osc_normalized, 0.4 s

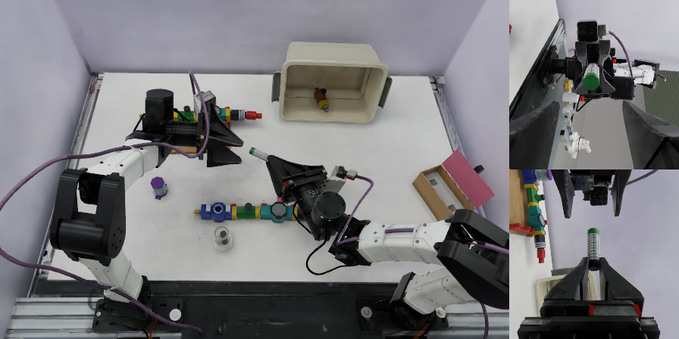R 281 -5 231, 93 36 1, 4 -13 99, 15. L 309 78 238, 1 -99 -12, 4 -11 99, 60. Camera -184 49 954, 52 -1 -85, -1 -100 1

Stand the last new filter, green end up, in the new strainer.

[0.000, 0.000, 0.000, 0.000, 0.000, 0.000, 1.00, 0.000, -0.056, -0.002, 0.010, 0.001, 0.009, -0.27]
